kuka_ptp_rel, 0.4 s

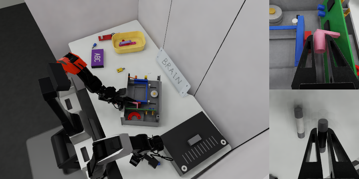R joints -10 104 -58 45 1 52, 227 -370 39, 0 3 -100, -85 -52 -1, 10. L joints -62 125 -80 -18 30 -14, 326 -112 137, 79 -48 -38, -52 -86 -1, 14. Camera 107 -571 1157, 23 45 -86, 90 -45 0

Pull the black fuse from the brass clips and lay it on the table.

R: PTP_REL {A1 -0.40, A2 1.06, A3 3.20, A4 -4.05, A5 -0.41, A6 -0.08}
R: GRIP(0.0)
L: GRIP(0.2)
